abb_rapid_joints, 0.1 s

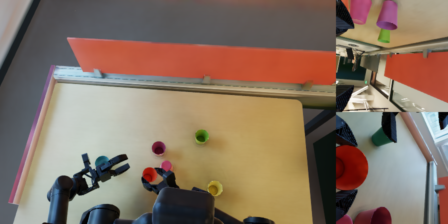R joints -5 -23 64 -100 -33 13 -17, 289 143 117, 54 68 -50, 66 -71 -25, 76. L joints 14 39 8 -78 96 67 -36, 329 240 211, 53 -84 -10, 17 -1 98, 94. Camera 16 43 1495, 41 2 -91, 7 -100 1
T_ROB_R: MoveAbsJ [-4.6,-23.0,63.8,-99.5,-32.8,13.1,-16.8], vmax, fine, tool0;
T_ROB_R: g_MoveTo 75.7;
T_ROB_L: MoveAbsJ [14.0,39.3,7.8,-77.8,96.4,66.9,-36.5], vmax, fine, tool0;
T_ROB_L: g_MoveTo 94.3;

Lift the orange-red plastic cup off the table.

T_ROB_R: MoveAbsJ [-1.5,-24.3,59.6,-100.1,-39.2,7.8,-13.4], vmax, fine, tool0;
T_ROB_R: g_MoveTo 62.6;
T_ROB_L: g_MoveTo 95.0;
